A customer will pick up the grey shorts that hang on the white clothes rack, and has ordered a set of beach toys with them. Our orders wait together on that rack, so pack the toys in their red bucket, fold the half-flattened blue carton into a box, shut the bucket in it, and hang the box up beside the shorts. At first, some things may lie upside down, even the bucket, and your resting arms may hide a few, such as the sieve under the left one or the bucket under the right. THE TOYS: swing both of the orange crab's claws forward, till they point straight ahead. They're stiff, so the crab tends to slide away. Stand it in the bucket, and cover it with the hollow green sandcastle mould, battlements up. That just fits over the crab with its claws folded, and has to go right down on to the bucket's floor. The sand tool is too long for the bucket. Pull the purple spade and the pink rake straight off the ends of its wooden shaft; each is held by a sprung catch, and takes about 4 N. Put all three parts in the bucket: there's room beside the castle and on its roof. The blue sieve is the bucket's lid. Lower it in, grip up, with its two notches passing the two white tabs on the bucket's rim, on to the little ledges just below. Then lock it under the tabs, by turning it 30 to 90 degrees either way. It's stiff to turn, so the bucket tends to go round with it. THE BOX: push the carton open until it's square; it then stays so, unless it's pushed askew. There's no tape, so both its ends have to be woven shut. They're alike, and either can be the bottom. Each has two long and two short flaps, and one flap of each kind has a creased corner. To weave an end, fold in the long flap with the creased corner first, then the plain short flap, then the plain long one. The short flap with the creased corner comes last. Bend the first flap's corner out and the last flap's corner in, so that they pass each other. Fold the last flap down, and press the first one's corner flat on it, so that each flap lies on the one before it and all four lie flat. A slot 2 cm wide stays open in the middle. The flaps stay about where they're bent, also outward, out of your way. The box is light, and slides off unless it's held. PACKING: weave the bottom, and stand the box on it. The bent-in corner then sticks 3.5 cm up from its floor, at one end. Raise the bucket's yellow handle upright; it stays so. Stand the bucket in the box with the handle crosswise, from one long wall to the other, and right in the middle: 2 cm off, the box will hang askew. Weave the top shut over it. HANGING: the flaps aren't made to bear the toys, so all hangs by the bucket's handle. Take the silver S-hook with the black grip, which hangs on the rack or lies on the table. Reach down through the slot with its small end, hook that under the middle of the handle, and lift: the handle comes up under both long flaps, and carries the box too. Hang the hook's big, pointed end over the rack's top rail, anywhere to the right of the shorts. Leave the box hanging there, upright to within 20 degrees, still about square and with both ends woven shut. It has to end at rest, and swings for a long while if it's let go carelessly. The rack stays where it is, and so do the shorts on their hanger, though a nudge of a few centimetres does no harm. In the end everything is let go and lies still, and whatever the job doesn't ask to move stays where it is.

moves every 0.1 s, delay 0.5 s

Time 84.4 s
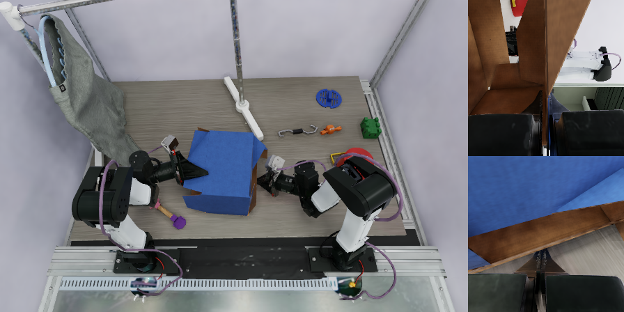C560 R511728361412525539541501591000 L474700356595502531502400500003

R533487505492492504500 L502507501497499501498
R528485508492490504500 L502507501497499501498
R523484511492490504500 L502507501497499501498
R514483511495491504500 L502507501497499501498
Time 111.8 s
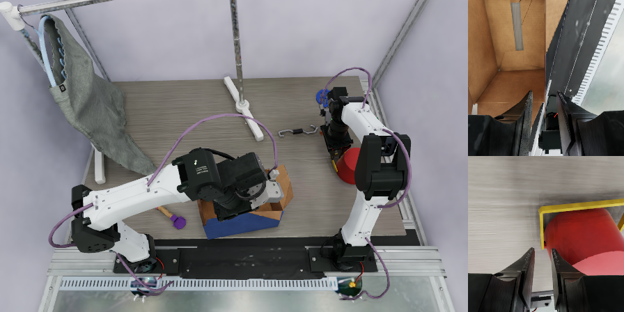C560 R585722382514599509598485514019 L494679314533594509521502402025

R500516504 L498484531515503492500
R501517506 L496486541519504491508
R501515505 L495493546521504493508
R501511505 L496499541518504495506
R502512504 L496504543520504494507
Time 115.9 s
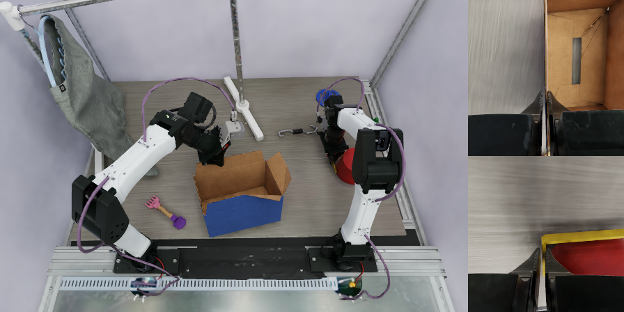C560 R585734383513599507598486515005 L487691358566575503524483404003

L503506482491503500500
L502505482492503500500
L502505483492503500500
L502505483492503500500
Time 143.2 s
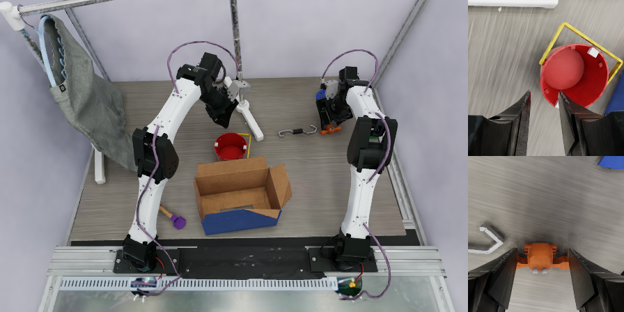C560 R589732424491594533595499530060 L488702404554584510540486409030

R497508495497499501500 L499505502
R498507495497499501500 L499505502
R499506496 L499505502
R499505496 L500505502
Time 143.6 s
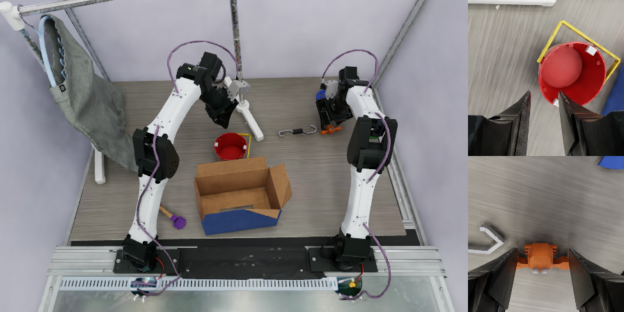C560 R589732424491594533595499530060 L488702403553584509540485409030

R499505496 L499505502
R499504497 L499504501
R499503497 L499503501
R499503497 L499502501
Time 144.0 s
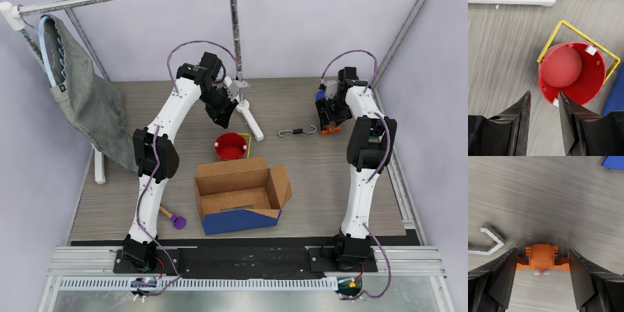C560 R588733423491594532595499530060 L488702403553584509540485409030

R499503497 L499502501
R499503497 L499502501
R499503497 L499502501
R499503498 L499502501
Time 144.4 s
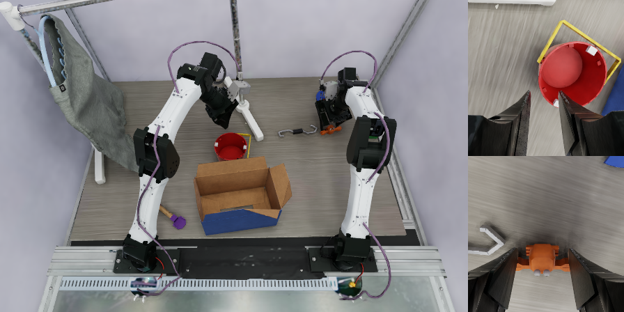C560 R588733423491595531595499530060 L488702403553584509540484410030

R499503498 L499503501
R499502498 L499502501
L499502501
L499502501
L499502501
L500502501
L499502501
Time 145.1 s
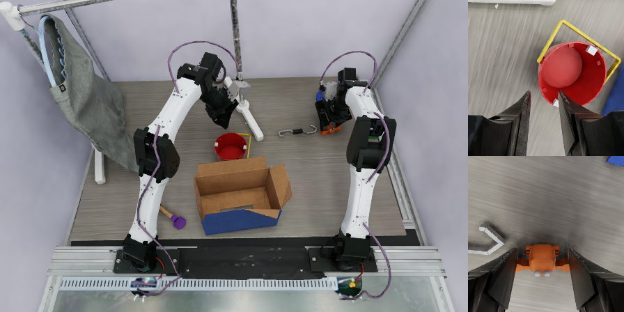C560 R588734423491595530595500530060 L488702403553584509540484410030

L499502501
R499500500500500500460 L499502501
R499500500500500500460 L499502501
R500500500500500500460 L499502501
R500501500500500500471 L499502501
R500501500500500500471 L499502501
R500501500500500500471 L499502501
L499502501
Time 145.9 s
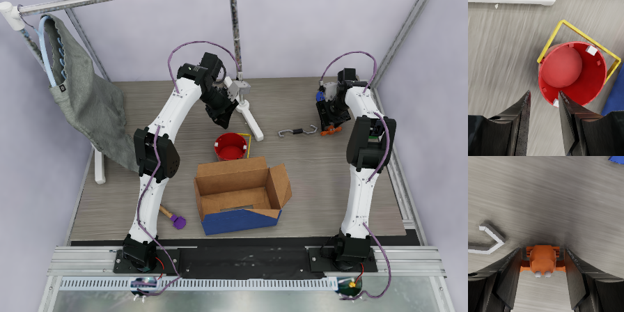C560 R588734422490595530595500531040 L488702403553585508540484410030

L499502501
hold
hold
hold
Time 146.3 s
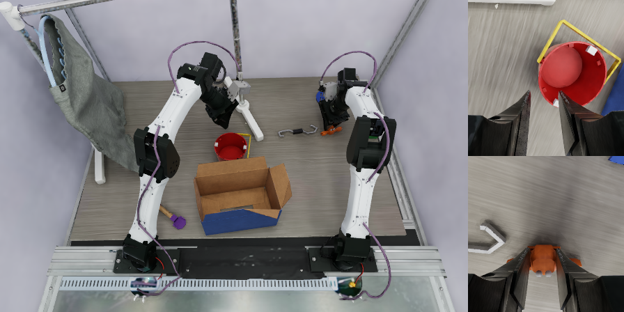C560 R588734422490595530595500531030 L488702403553585509540484410030

R496487497501497501490 L502497499498496497500
R492473494502495501490 L504493497495493493500
R488460491503492502490 L506489495493490490500
R480450487510489503490 L509483492490487486500
R474441487518486504490 L512476490488484482500
R470436489526484504490 L513465490487483479505
R468434500533483505490 L512455491487482477505
R466438506536483505490 L510451492486482476508
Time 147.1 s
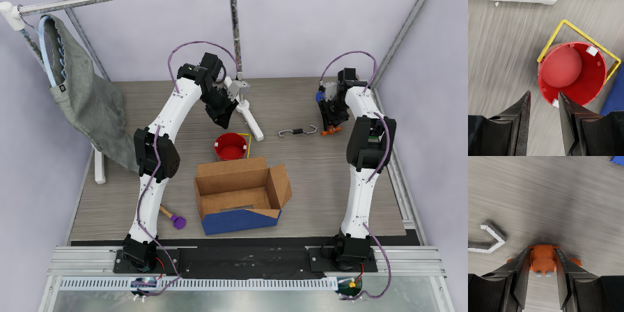C560 R588734422489595529594501533030 L488703403553585508542482411030

R465444506536483505490 L509454491485483477505
R464446506535483505490 L509457489483485479507
R464445506536482505490 L510459488482486479500
R464442505536482505490 L510459487481487480507
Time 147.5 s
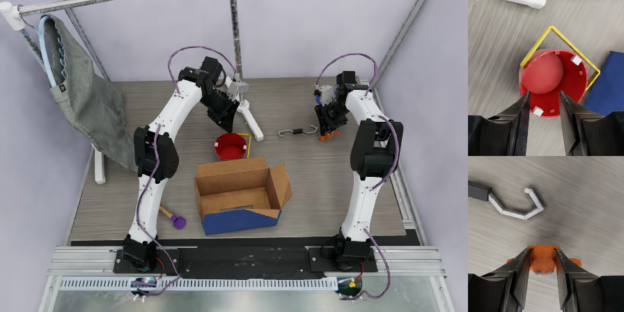C560 R580726412482593532590503544030 L492703400559581504552466422032

R463441502535482506490 L508458486480487481505
R463440499535483506490 L507456486479488482507
R462440497534482506490 L506456485478489483500
R462441495534482506490 L505457484477490483507
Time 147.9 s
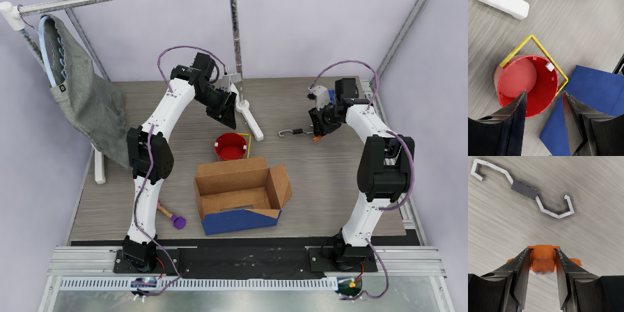C560 R570717407471582549582495557030 L494696398570571503557446438040

R462441494534482506490 L505457483476491484500
R463441493534483507490 L504456482475491485507
R463441491534483507490 L504457482474492486500
R463440490534483507490 L503457482473492487506
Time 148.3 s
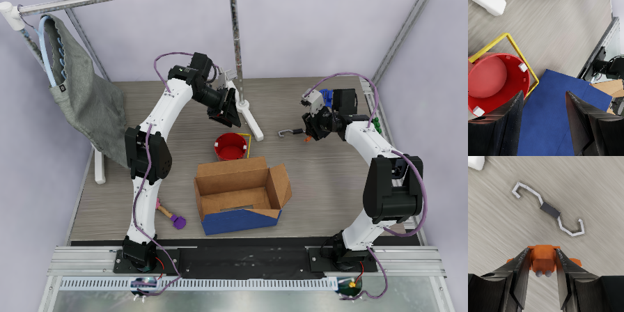C560 R560709402458568560572484568030 L497691395578563499557429459047

R463439489534483507490 L503457482472493488500
R463439487533482507490 L502458483472494488505
R463440485533483507490 L503458483472494489500
R464440484533483507490 L503459484472495489500
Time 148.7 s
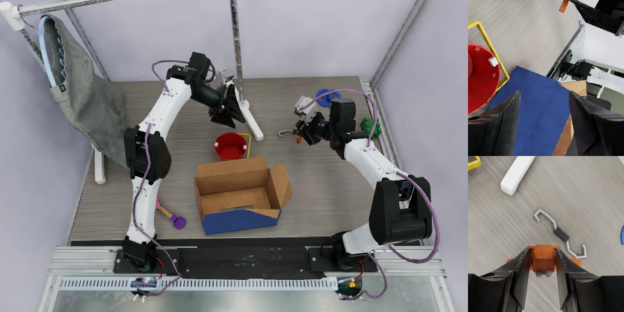C560 R550701396444551565561472574030 L500685392584554494552417482055

R464441482533483507490 L504460485472495490500
R465440481533483508490 L505462484472496491500
R468442481532484508490 L505464484473497492500
R477449486527488507490 L503469486479498493500
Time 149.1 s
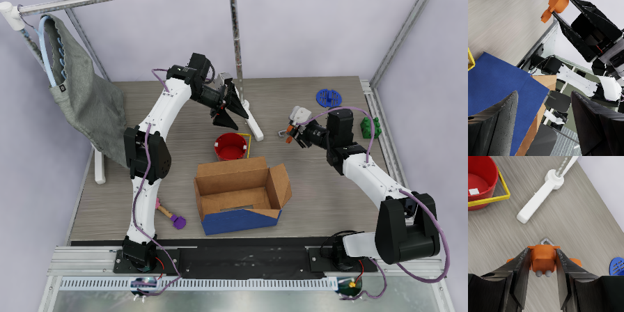C560 R539692391431534564551459576030 L502680389588546487547412509060

R480452487525490506490 L503470486481499493500
R483455488523491506490 L504472487484500493500
R483459487522492506490 L505473486485500493500
R486463488519493506490 L504475487487501493500
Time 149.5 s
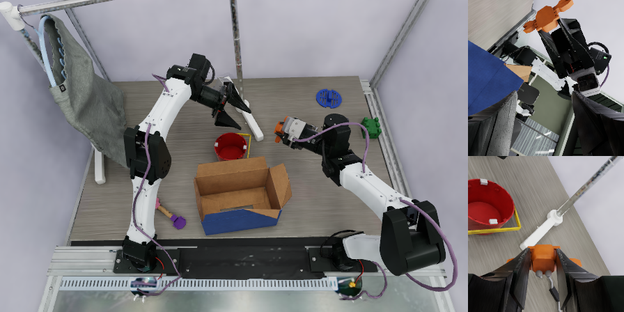C560 R528684385419517557540445573030 L504674387591538483542416533061

R493468493515496505490 L506478487489501494500
R498472498511499504490 L507477487493501495500
R502477501508501504490 L508479488494501495500
R503479502506502504490 L507480487495501496500
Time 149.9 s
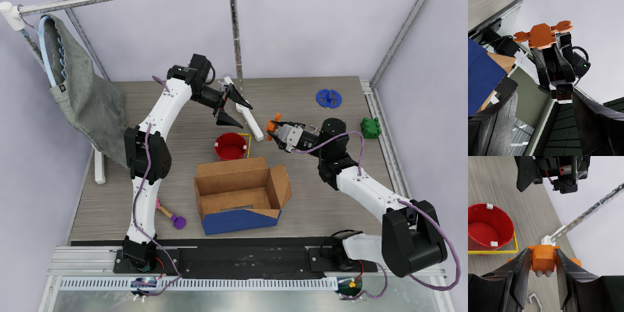C560 R522677382413505549534435568030 L505671386592534480539422549061

R503479503505503504490 L506479488496500496500
R503480503504503504490 L506477488497500496500
R503480503504503504490 L504477488498500496500
R503480502504503504490 L502477490501501495500
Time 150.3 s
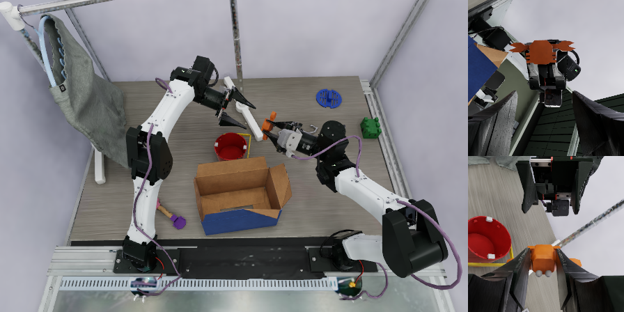C560 R519673380410499544532430564030 L508670385592531477539428558061

R503480502504503504490 L499479491501501495500
R503480503504503504490 L497480492502501495500
R503480503504503504490 L496480492502501495500
R503480502504503504490 L496480492502501495500
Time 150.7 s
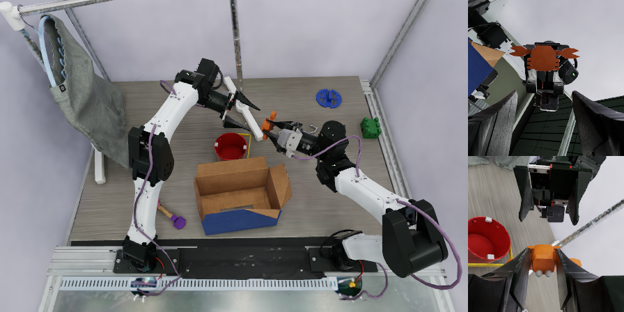C560 R519673380410499544533430564030 L511671383592531476539433563061

R503480502504503504490 L496480492502501495500
R503480503504503504490 L496480492502501495500
R503480503504503504490 L496480492502501495500
R503480503504503504490 L496480492503501495500
